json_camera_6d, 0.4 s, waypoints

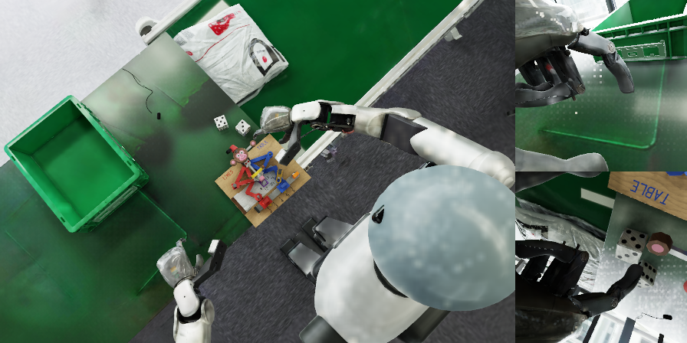R 44 -111 1178, -17 28 94, -98 -13 -14, 79, tips 98 81 103, 39 177 134, 15 103 70, -4 109 76, -20 105 68. L -206 247 1062, 1 -7 100, 67 74 4, 56, tips 98 -97 97, 41 -161 135, 15 -102 70, -3 -112 70, -17 -107 70. Camera 1236, -1 -18 -98
{"right": {"position": [0.044, -0.111, 1.178], "rotation": [-0.085, 0.951, -0.298, -0.982, -0.131, -0.139], "gripper": 0.079, "thumb": [0.098, 0.081, 0.103], "index": [0.039, 0.177, 0.134], "middle": [0.015, 0.103, 0.070], "ring": [-0.004, 0.109, 0.076], "little": [-0.020, 0.105, 0.068]}, "left": {"position": [-0.206, 0.247, 1.062], "rotation": [0.746, -0.664, -0.054, 0.666, 0.745, 0.039], "gripper": 0.056, "thumb": [0.098, -0.097, 0.097], "index": [0.041, -0.161, 0.135], "middle": [0.015, -0.102, 0.070], "ring": [-0.003, -0.112, 0.070], "little": [-0.017, -0.107, 0.070]}}

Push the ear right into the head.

{"right": {"position": [0.056, -0.112, 1.184], "rotation": [-0.108, 0.934, -0.341, -0.977, -0.164, -0.140], "gripper": 0.086, "thumb": [0.098, 0.081, 0.103], "index": [0.039, 0.178, 0.133], "middle": [0.015, 0.103, 0.070], "ring": [-0.004, 0.109, 0.076], "little": [-0.020, 0.105, 0.068]}, "left": {"position": [-0.206, 0.247, 1.062], "rotation": [0.746, -0.664, -0.055, 0.666, 0.745, 0.039], "gripper": 0.060, "thumb": [0.098, -0.097, 0.097], "index": [0.041, -0.160, 0.135], "middle": [0.015, -0.101, 0.070], "ring": [-0.003, -0.112, 0.070], "little": [-0.017, -0.107, 0.070]}}
